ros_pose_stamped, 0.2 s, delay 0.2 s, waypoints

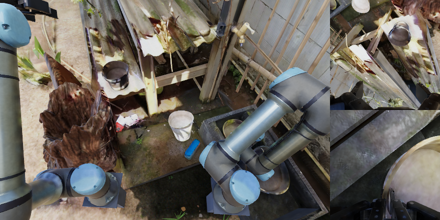R 336 -447 126, 21 -1 -98, 94 -28 21, 8. L 374 386 956, 67 -29 -68, 16 96 -24, 88. Camera -163 -15 1269, 55 4 -83, 5 -100 -1
right_pose: {position: {x: 0.3362, y: -0.4467, z: 0.1260}, orientation: {x: 0.795, y: 0.597, z: 0.081, w: 0.068}}
right_gripper: {position: 0.0080}
left_pose: {position: {x: 0.3744, y: 0.3860, z: 0.9556}, orientation: {x: 0.030, y: 0.917, z: -0.144, w: 0.370}}
left_gripper: {position: 0.0876}

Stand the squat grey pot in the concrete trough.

right_pose: {position: {x: 0.3362, y: -0.4461, z: 0.1217}, orientation: {x: 0.794, y: 0.596, z: 0.092, w: 0.074}}
right_gripper: {position: 0.0003}
left_pose: {position: {x: 0.3744, y: 0.3860, z: 0.9554}, orientation: {x: 0.030, y: 0.917, z: -0.144, w: 0.371}}
